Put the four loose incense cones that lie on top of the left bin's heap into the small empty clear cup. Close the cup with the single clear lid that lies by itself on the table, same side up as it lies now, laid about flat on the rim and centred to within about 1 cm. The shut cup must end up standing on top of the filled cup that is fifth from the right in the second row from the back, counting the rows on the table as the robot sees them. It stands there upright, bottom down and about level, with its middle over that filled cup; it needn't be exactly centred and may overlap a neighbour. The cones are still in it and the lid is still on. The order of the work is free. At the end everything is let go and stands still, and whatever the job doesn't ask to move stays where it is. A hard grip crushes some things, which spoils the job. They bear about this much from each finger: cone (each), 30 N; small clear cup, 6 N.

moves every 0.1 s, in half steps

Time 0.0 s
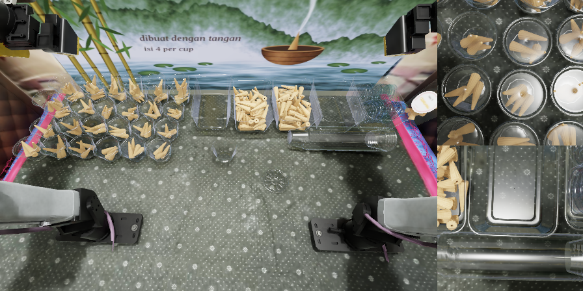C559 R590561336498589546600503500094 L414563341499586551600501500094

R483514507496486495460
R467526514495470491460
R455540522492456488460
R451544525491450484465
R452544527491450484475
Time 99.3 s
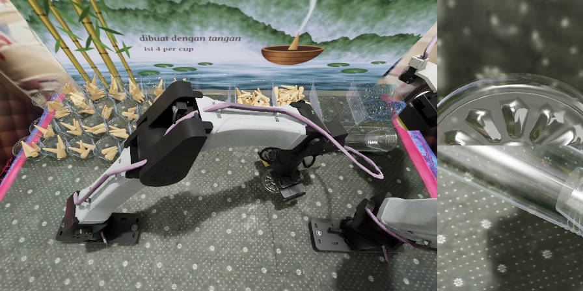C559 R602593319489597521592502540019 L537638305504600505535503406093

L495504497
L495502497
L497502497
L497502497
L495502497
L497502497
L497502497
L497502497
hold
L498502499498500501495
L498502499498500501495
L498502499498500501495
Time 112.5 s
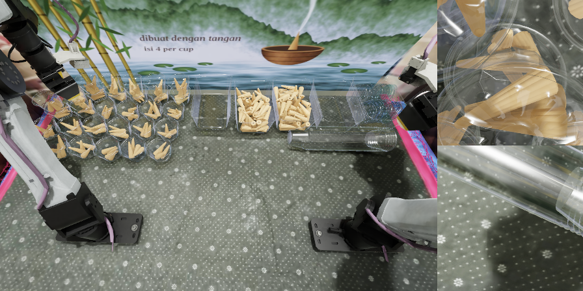C559 R602593319489597521592502540019 L380612367501600505572503431088

L500346500519500509500
L505378490514500506500
L509422483507500502500
L510466478
L506484486
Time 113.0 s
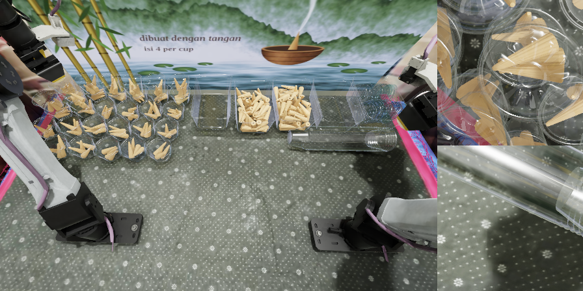C559 R602593319489597521592502540019 L380595368497599513572511431088

L504484493
L501484498
L500484500
L500486500
L500490500
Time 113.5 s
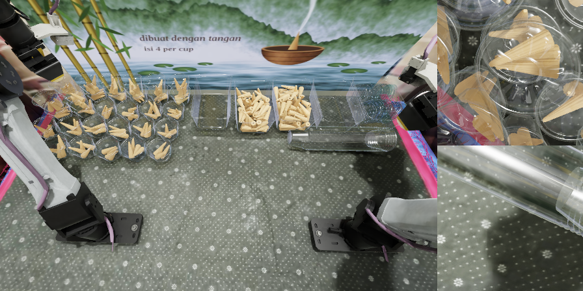C559 R602593319489597521592502540019 L380593368497599513572511431088

L502494499
L502494499
L500494500
L500494500
hold
hold
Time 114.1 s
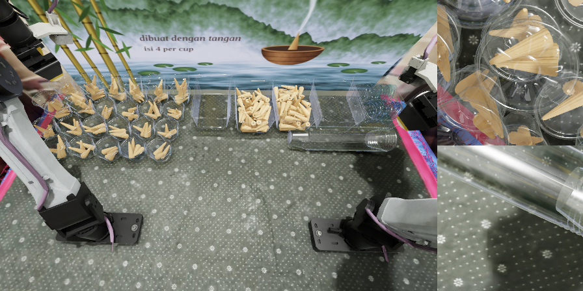C559 R602593319489597521592502540019 L380593368497599513572512431088

hold
hold
hold
hold
hold
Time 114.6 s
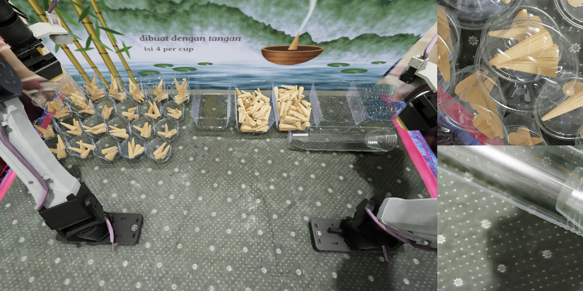C559 R602593319489597521592502540019 L380593368497599514572512431088

hold
hold
hold
hold
hold
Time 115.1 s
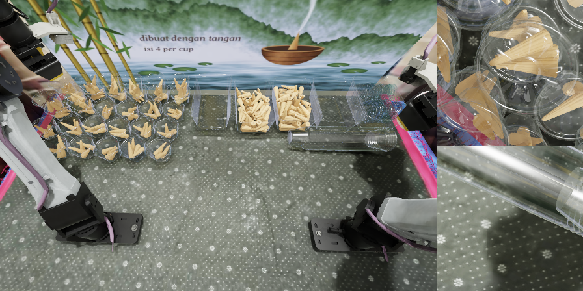C559 R602593319489597521592502540019 L380593368497599514572512431088

done
